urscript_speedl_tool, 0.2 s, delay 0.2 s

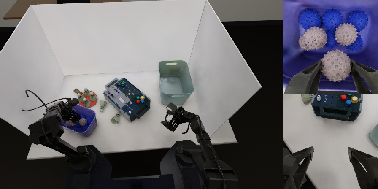R 148 854 392, -53 77 37, 57 0 82, 70. L -449 925 402, 1 100 -1, 94 -1 -33, 46. Camera 1054, 0 83 55, 100 0 0

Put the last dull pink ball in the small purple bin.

speedl(in_tool([0.000, 0.000, 0.000, 0.00, 0.00, 0.00]), a=5) # right
rq_move(1) # right
speedl(in_tool([-0.003, 0.000, 0.046, 0.00, 0.00, 0.00]), a=5) # left
rq_move(129) # left
